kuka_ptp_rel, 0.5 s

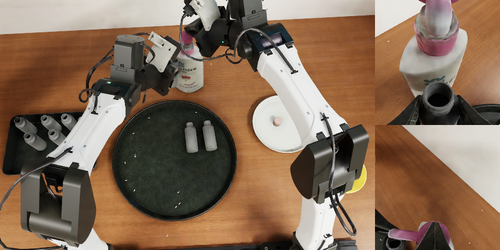R joints 18 118 114 -32 -29 -19, 517 2 277, 53 68 -51, 79 -61 -1, 0. L joints -16 105 79 -14 22 16, 473 48 186, 58 -56 -60, -68 -73 3, 30. Camera 24 20 891, 37 0 -93, -5 -100 -2

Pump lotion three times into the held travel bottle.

R: GRIP(0.2)
L: PTP_REL {A1 -0.09, A2 -0.02, A3 -0.43, A4 0.83, A5 -0.26, A6 -0.04}
L: GRIP(0.0)
